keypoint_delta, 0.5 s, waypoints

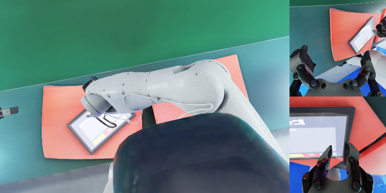R -114 901 105, 6 100 4, 73 -7 68, 30. L -484 778 71, 44 84 31, 88 -47 4, 119. Camera 958, 0 99 15, 100 0 0

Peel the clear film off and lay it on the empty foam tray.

R511506508472495475492505494 L500500500504498500496502500
